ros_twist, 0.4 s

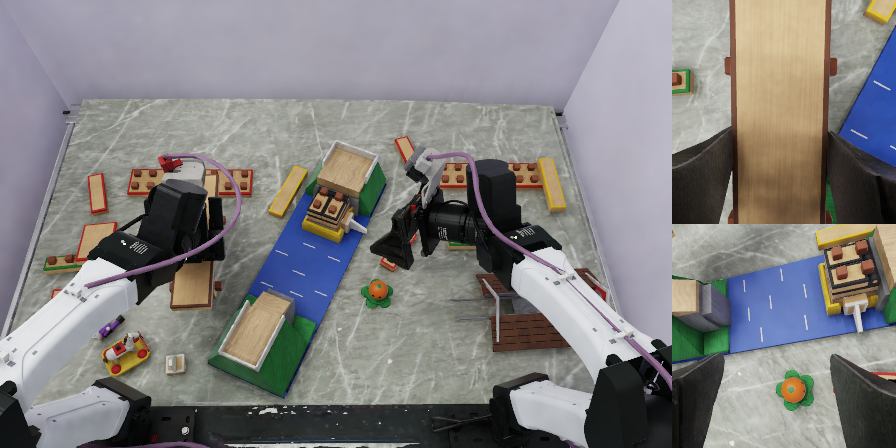R 276 -107 195, 41 82 -41, 82 -52 -23, 78. L 290 212 151, 73 0 -68, 1 -100 2, 64. Camera -189 9 974, 52 -4 -85, -2 -100 3

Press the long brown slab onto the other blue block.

right_twist: {linear: {x: 0.000, y: 0.000, z: 0.000}, angular: {x: 0.00, y: 0.00, z: 0.00}}
right_gripper: {position: 0.078}
left_twist: {linear: {x: 0.056, y: -0.157, z: 0.144}, angular: {x: -0.13, y: -0.11, z: -0.41}}
left_gripper: {position: 0.023}
